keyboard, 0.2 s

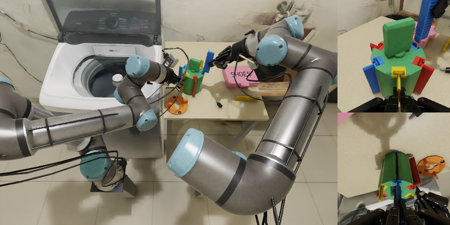R 200 527 579, -62 73 29, -43 0 -90, 6. L 71 629 567, 57 70 42, 59 0 -81, 6. Camera 1611, 1 85 52, 100 -2 0

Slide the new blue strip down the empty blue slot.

R> f4 x6 L> x6
